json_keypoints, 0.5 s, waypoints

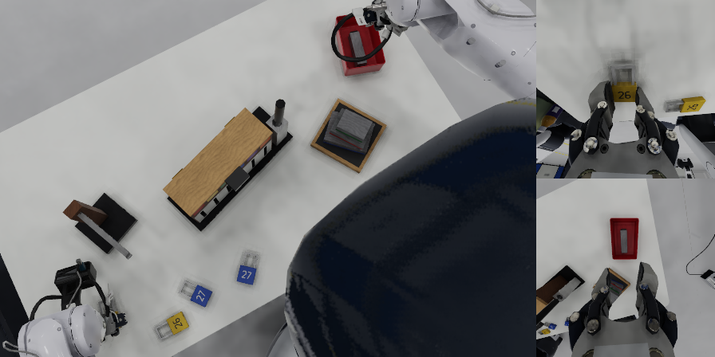R 529 -348 207, 32 -13 -94, -40 -92 -1, 42. L 349 385 16, 0 0 -100, -26 -96 0, 34. Camera 260 71 1023, 16 -10 -98, -54 -84 0
{"right": {"points": [490.7, -331.7, 319.9, 541.7, -319.2, 207.6, 516.9, -376.2, 207.2]}, "left": {"points": [348.6, 384.9, 135.7, 341.9, 359.3, 15.6, 356.1, 411.2, 15.8]}}

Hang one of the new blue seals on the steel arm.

{"right": {"points": [490.9, -331.0, 320.5, 542.0, -319.2, 208.2, 517.1, -376.0, 208.0]}, "left": {"points": [349.3, 383.1, 132.7, 340.1, 348.7, 12.5, 359.5, 418.5, 12.9]}}
